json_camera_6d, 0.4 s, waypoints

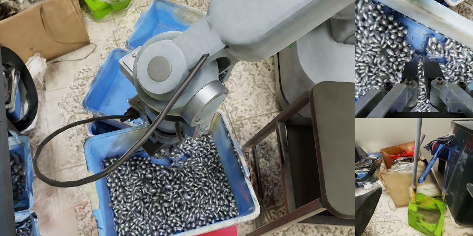R 8 -745 1057, -94 32 13, -22 -86 46, 101. L -22 67 689, -7 40 91, 75 -59 31, 7. Camera 1121, 2 -46 -89
{"right": {"position": [0.008, -0.745, 1.057], "rotation": [-0.259, -0.402, -0.878, -0.223, -0.860, 0.460], "gripper": 0.101}, "left": {"position": [-0.022, 0.067, 0.689], "rotation": [-0.660, -0.706, 0.257, 0.748, -0.585, 0.314], "gripper": 0.007}}

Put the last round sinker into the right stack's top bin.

{"right": {"position": [0.008, -0.745, 1.057], "rotation": [-0.259, -0.402, -0.878, -0.223, -0.860, 0.460], "gripper": 0.101}, "left": {"position": [-0.022, 0.038, 0.639], "rotation": [-0.661, -0.706, 0.256, 0.746, -0.582, 0.322], "gripper": 0.000}}
